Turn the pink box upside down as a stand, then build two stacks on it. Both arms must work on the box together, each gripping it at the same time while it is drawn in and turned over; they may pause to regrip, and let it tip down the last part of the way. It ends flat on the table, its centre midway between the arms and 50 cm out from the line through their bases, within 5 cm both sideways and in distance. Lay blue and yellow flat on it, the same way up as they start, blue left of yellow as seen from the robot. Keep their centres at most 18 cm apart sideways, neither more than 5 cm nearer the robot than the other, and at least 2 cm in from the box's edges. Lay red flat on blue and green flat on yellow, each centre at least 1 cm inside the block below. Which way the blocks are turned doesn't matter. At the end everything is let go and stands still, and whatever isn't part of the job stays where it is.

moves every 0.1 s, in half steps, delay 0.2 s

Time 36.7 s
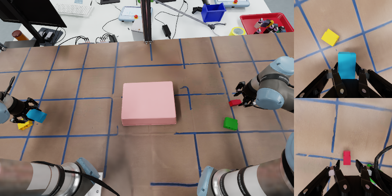C566 R623690328500600500517500401057 L342680312500600500543500590057

L706476615500554500490
L747472613500562500490
L685480577500546500490
L728474575500554500490
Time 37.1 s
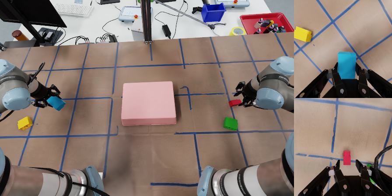C566 R623690328500600500517500401057 L367677328500600500564500577057

L770470565500562500490
L724476548500550500490
L759472537500558500490
L778470519500562500490
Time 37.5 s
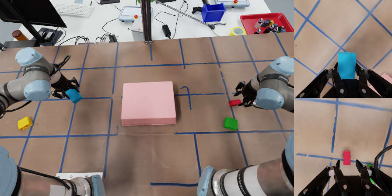C566 R623690328500600500517500401057 L396674337500600500580500560057

L725476510500550500490
L745474493500554500490
L752472476500554500490
L698478476500542500490
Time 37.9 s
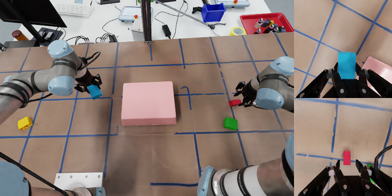C566 R623690328500600500517500401057 L425671340500600500591500541057

L707478463500544500490
L705478453500544500490
L703478445500544500490
L689480440500540500490
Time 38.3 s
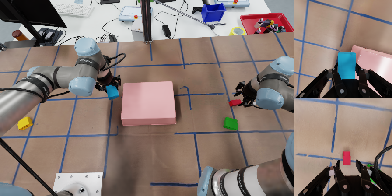C566 R623690328500600500517500401057 L451668336500600500597500522057

L658482445500534500490
L616486455500526500490
L576492468500516500490
L545496482500510500490
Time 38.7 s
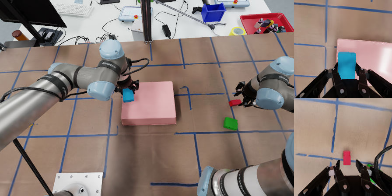C566 R623690328500600500517500401057 L473665330500600500600500506057

L522498491
L512500496
L506500499
hold
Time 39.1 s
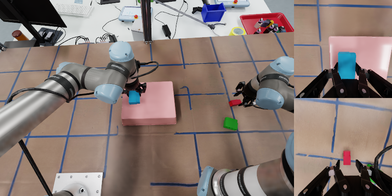C566 R623690328500600500517500401057 L478665327500600500600500502057

hold
hold
hold
hold
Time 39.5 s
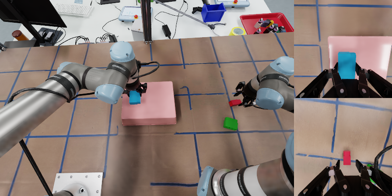C566 R623690328500600500517500401057 L478665327500600500600500502057

hold
R501512502 L499510498
R501524502 L499518498
R501536502 L499528498
R501544502 L501534497
R500548500 L501538497
R502550499 L501538497
R502538499 L501530497
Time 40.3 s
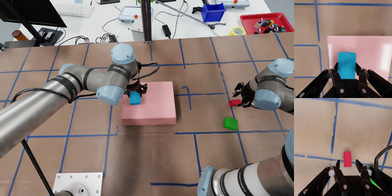C566 R623694328500600500517500401057 L478668327500600500600500502057

R500528500 L501526497
R500516500 L501522497
R500506500500502500460 L501518497
R500500500500502500460 L500514500
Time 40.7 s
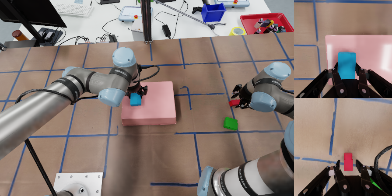C566 R623698328500600500517500401057 L478671327500600500600500502057

R500498500500502500460 L500512500500500500532
R500496500 L500508500500500500532
R500496500500500500460 L499506498500500500532
R500494500500500500467 L499504498500500500532
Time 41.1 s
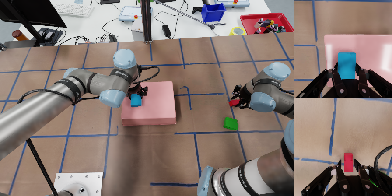C566 R623698328500600500516500401033 L479673327500600500600500502057

R500484500500500500470 L499492498500500500530
R500472500500500500470 L499478498500500500514
R503464501502500499470 L500466500
R503458501 L500454500
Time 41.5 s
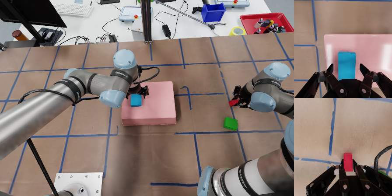C566 R623698328500600499516499401031 L478673327500600500600500502088

R503454501 L501448502
R503452501 L500446500
R501452502 L500446500
R503456501 L500452500
